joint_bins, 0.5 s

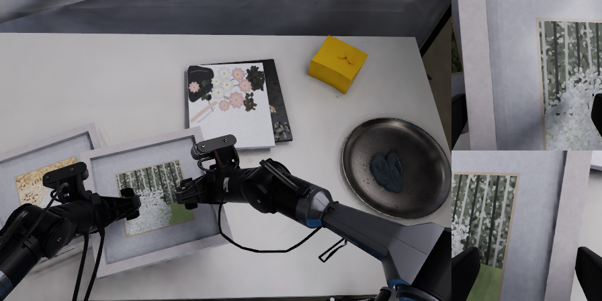R joints 55 95 -58 11 26 23, 262 8 126, 30 45 -84, 36 -87 -34, 80. L joints -30 65 -35 -1 38 -37, 223 185 128, 39 -20 -90, 14 -95 27, 100. Camera 1 3 860, 42 -6 -91, -5 -100 4

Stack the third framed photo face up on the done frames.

144 171 67 123 146 137 200 219 121 134 75 152 236 255
